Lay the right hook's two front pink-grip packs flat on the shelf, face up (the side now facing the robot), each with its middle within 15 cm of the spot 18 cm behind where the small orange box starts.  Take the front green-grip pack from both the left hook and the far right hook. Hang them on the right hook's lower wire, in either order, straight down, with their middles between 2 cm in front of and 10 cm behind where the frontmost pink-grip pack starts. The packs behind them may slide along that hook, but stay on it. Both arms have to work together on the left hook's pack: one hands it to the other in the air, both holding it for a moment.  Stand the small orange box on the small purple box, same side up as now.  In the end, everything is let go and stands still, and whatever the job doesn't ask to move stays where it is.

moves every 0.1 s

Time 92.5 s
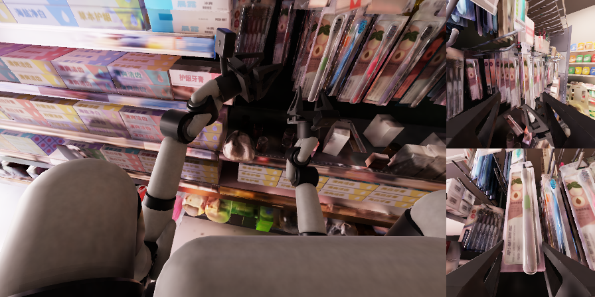C547 R561561365501428569600499498054e552612251 L530540356586468539542501409068e458604268

R502502511
R503501515
R503501515
R503500517
R503499517
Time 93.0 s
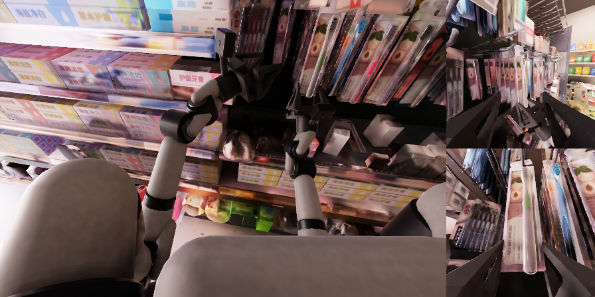C547 R563562374501428569600499498054e553611258 L530540356586468539542501409068e458604268

R502499510
R501500502
hold
hold
hold
hold
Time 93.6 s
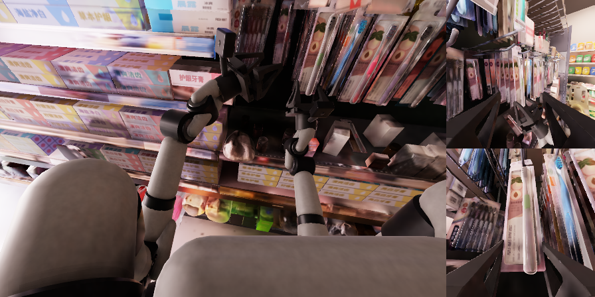C547 R563562375501428569600499498054e553610260 L530540356586468539542501409068e458604268

hold
hold
hold
hold
hold
hold
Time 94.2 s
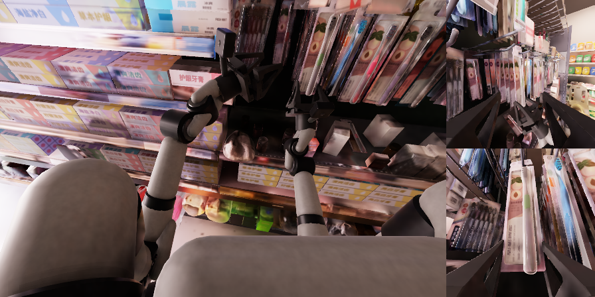C547 R563562375501428569600499498054e553610260 L530540356586468539542501409068e458604268

R500500500499500500514
R500499500500500500510
R500500501500500500508
hold
hold
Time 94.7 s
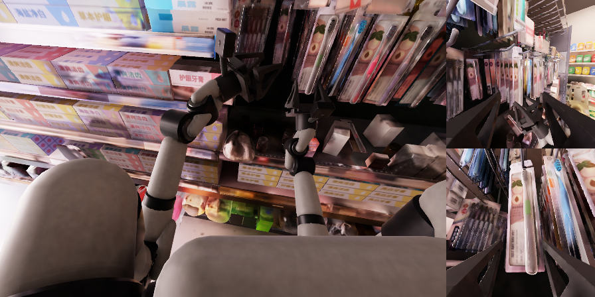C547 R563561375501427569600499498064e553610260 L530540356586468540542501409068e458604268

hold
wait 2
R500507493
R500514486
R499521479498500500500
R499521475
